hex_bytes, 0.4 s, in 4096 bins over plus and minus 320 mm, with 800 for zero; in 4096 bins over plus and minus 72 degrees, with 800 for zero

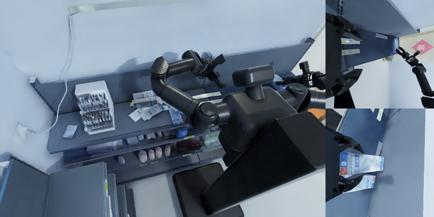R 920 907 959, -34 69 64, 88 0 47, 76. L 425 815 839, 76 65 3, 7 -4 -100, 103. Camera 1027, 0 80 60, 100 0 0

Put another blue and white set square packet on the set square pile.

71D92F73873380F88665D800800800800800800000
